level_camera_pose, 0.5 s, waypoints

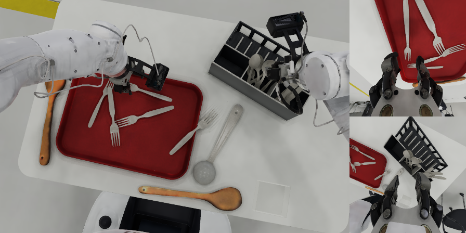R 249 769 248, -16 92 35, 97 8 23, 45. L -127 930 258, 16 99 -6, -34 0 -94, 44. Camera 998, 0 99 17, 100 0 0
R562692312484592535597508523045 L468733315516599494466500406044

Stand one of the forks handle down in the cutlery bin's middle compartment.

R572692297484592535597508523045 L469744315516598494466500406038
